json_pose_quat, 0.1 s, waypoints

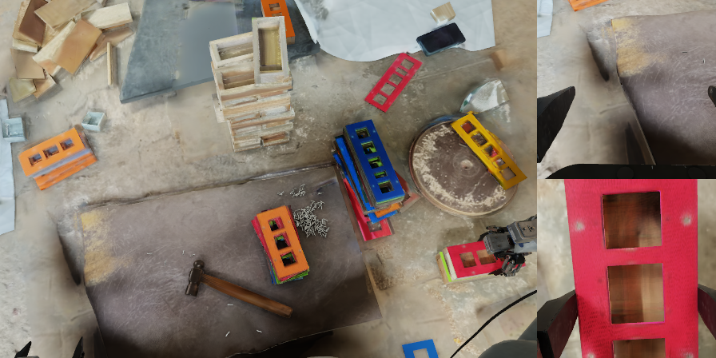R 250 -639 31, 3 20 -98, 99 -11 0, 83. L 301 369 213, 80 -13 -59, -17 -99 -1, 101. Camera 105 -19 1161, 41 -11 -91, -26 -96 0
{"right": {"position": [0.250, -0.639, 0.031], "rotation": [0.068, -0.741, -0.664, -0.079], "gripper": 0.083}, "left": {"position": [0.301, 0.369, 0.213], "rotation": [0.036, 0.888, -0.078, 0.452], "gripper": 0.101}}

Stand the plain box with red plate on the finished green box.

{"right": {"position": [0.251, -0.639, 0.019], "rotation": [0.068, -0.740, -0.664, -0.079], "gripper": 0.042}}
